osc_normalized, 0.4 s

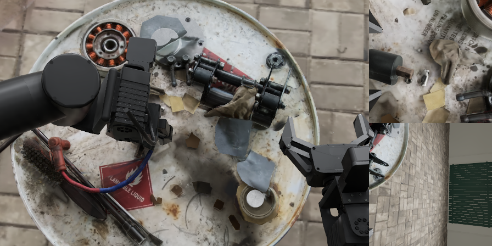R 467 -226 159, 95 15 -27, 15 -99 -2, 107. L 425 79 37, -1 0 -100, 0 -100 0, 75. Camera 211 -27 933, 27 3 -96, 11 -99 0

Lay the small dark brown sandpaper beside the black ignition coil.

[0.000, 0.000, 0.000, 0.000, 0.000, 0.000, -1.00, 0.009, -0.309, 0.063, 0.003, -0.009, -0.150, 0.23]
